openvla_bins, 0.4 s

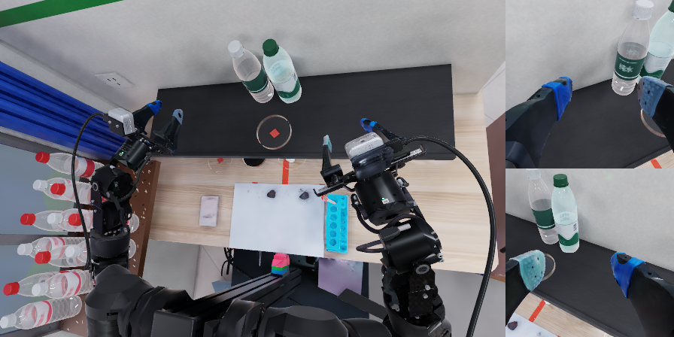R 152 -62 477, -23 -81 54, 89 -40 -23, 55. L -183 -133 637, 51 -82 26, 83 40 -38, 55. Camera 897, -33 -22 -92

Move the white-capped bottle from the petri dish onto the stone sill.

128 128 128 128 128 128 153 129 128 128 129 129 128 154
